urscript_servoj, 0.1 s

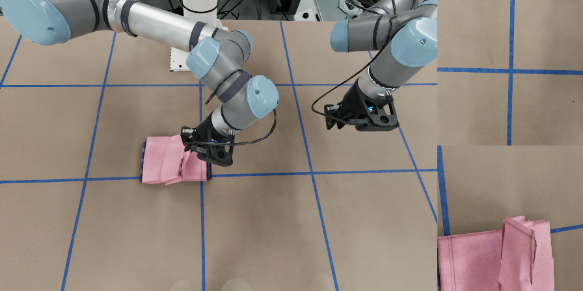R joints 35 -14 54 -119 98 61, 565 -43 163, -2 -52 -86, -11 -85 51, 11. L joints -58 -112 -108 -80 -127 -42, 528 384 220, 0 0 -100, -2 -100 0, 30. Camera 851 -5 809, -41 7 -91, 5 100 5
servoj([0.6113, -0.2412, 0.9384, -2.0827, 1.7182, 1.0666]) # right
rq_move(222) # right
servoj([-1.0109, -1.9512, -1.8796, -1.4034, -2.2113, -0.7407]) # left
rq_move(168) # left

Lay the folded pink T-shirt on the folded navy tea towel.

servoj([0.5593, -0.1161, 0.5896, -1.8478, 1.7042, 1.1829]) # right
rq_move(255) # right
servoj([-1.0115, -1.9503, -1.8788, -1.4047, -2.2115, -0.7405]) # left
